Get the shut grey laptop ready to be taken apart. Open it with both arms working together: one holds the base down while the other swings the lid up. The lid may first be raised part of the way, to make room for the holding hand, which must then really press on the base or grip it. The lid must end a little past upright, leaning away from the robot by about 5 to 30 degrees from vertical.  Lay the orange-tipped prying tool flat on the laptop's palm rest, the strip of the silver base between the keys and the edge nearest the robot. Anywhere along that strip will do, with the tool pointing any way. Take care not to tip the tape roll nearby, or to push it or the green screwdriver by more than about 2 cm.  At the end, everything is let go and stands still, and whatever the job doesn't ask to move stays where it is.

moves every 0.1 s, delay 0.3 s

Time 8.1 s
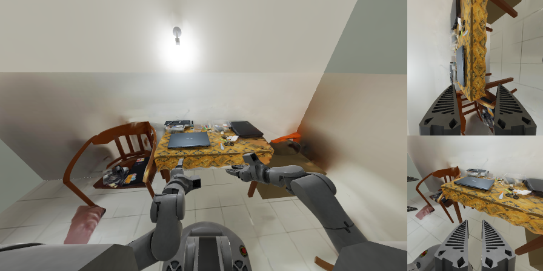C530 R542631380455558568584499555042e590604244 L474627372492547588508588453119e418595263 E500530

B522505500
B522505500
B522506500
B523506500
B523506500
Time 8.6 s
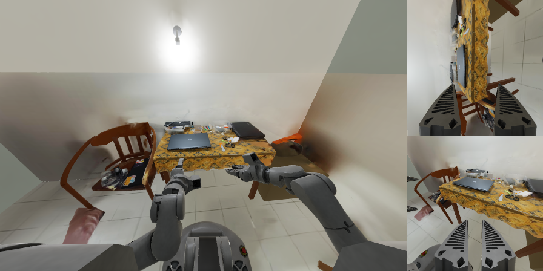C530 R542631380455558568584499555042e590604244 L474627372492547588508588453119e418595263 E500530

B523505500
B522505500
B522505500
B522505500
B522505500
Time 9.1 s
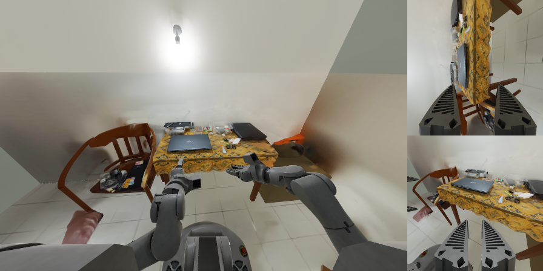C530 R542631380455558568584499555042e590604244 L474627372492547588508588453119e418595263 E500530

B522505500
B522505500
B522505500
B522505500
B522505500
